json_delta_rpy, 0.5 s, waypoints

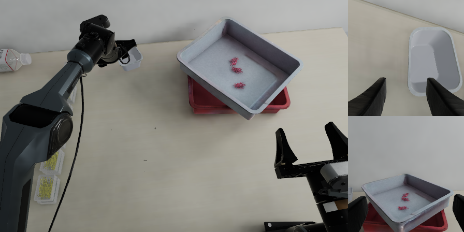R 189 -295 259, 100 3 3, 3 -100 0, 100. L 587 119 92, 53 -2 -85, 23 -96 17, 45. Camera -3 -4 721, 49 -6 -87, -11 -99 1

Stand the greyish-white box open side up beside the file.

{"right": {"rotation": {"roll": -0.1, "pitch": -0.1, "yaw": 0.0}}, "left": {"position": {"x": 24.8, "y": -11.9, "z": -46.4}, "rotation": {"roll": 0.5, "pitch": -0.8, "yaw": -1.5}, "grip": 0.44}}
